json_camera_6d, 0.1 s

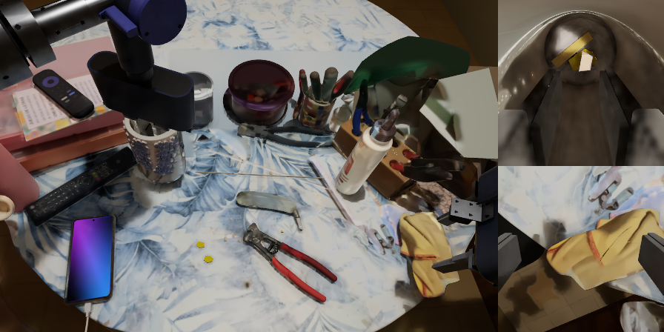R 298 115 507, -20 46 86, 37 -78 51, 72. L -173 -48 631, -8 53 85, 94 31 -10, 22. Camera 618, 8 -52 -85
{"right": {"position": [0.298, 0.115, 0.507], "rotation": [-0.905, -0.426, 0.015, 0.374, -0.778, 0.505], "gripper": 0.072}, "left": {"position": [-0.173, -0.048, 0.631], "rotation": [0.320, -0.791, 0.521, 0.944, 0.313, -0.103], "gripper": 0.022}}

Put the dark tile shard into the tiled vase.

{"right": {"position": [0.297, 0.116, 0.507], "rotation": [-0.905, -0.425, 0.015, 0.373, -0.778, 0.506], "gripper": 0.071}, "left": {"position": [-0.171, -0.050, 0.629], "rotation": [0.320, -0.791, 0.521, 0.944, 0.311, -0.107], "gripper": 0.020}}
